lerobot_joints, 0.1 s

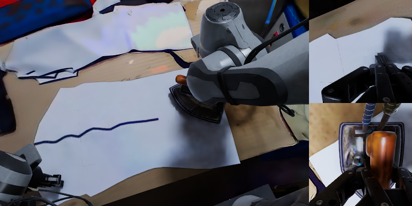R joints 15 -4 -15 -150 -12 140 -39, 410 -269 127, -9 -11 -99, -76 65 0, 32. L joints -24 11 35 -157 -42 145 71, 306 290 15, -16 -32 -93, 30 88 -36, 0. Camera 135 23 857, 37 -13 -92, -34 -94 0
{"right_j1.pos": 14.7, "right_j2.pos": -4.0, "right_j3.pos": -15.4, "right_j4.pos": -149.7, "right_j5.pos": -12.0, "right_j6.pos": 140.1, "right_j7.pos": -39.1, "right_grip.pos": 36, "left_j1.pos": -23.6, "left_j2.pos": 11.3, "left_j3.pos": 34.7, "left_j4.pos": -157.2, "left_j5.pos": -42.0, "left_j6.pos": 145.0, "left_j7.pos": 71.1, "left_grip.pos": 0}

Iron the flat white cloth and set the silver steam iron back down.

{"right_j1.pos": 14.7, "right_j2.pos": 3.5, "right_j3.pos": -15.9, "right_j4.pos": -140.7, "right_j5.pos": -8.8, "right_j6.pos": 138.7, "right_j7.pos": -45.3, "right_grip.pos": 0, "left_j1.pos": -23.9, "left_j2.pos": 12.1, "left_j3.pos": 34.2, "left_j4.pos": -157.2, "left_j5.pos": -42.4, "left_j6.pos": 145.7, "left_j7.pos": 70.9, "left_grip.pos": 0}
